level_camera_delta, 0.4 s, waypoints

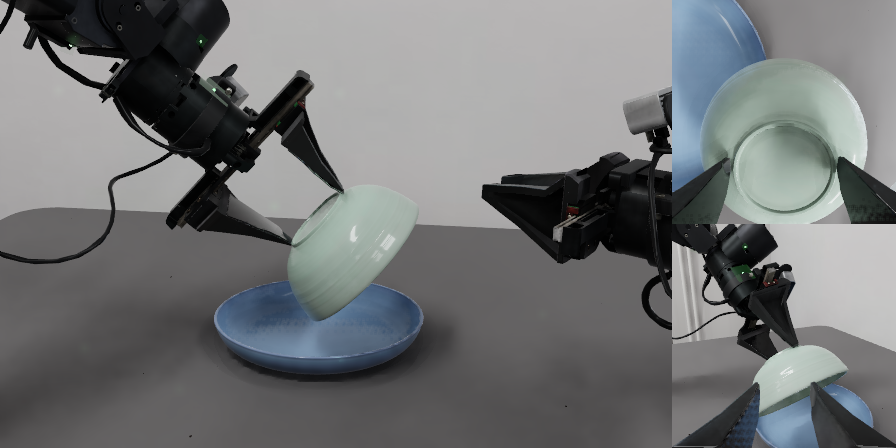R 125 158 623, -82 -3 57, 57 2 82, 30. L -25 200 725, 74 66 14, 67 -73 -10, 62. Camera 344, 0 28 96, 100 0 0

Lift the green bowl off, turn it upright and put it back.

R472498488500490501499 L515456482484509435484
